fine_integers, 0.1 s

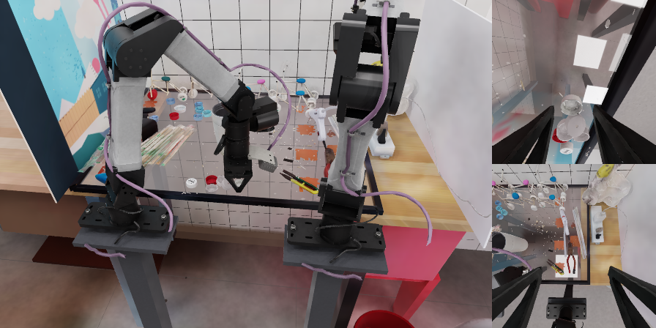R 277 -270 321, 48 1 -88, 1 -100 -1, 90. L 174 1 22, 0 1 -100, -99 -17 0, 52. Camera -528 -109 635, 78 10 -62, 12 -99 -1
27674,-27002,32149,-30319,-188,-7781,8960,17400,59,2244,-23990,20213,145,5232

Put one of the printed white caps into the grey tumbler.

27678,-26998,32159,-30315,-188,-7788,8960,17525,-157,1528,-24040,20164,201,5096
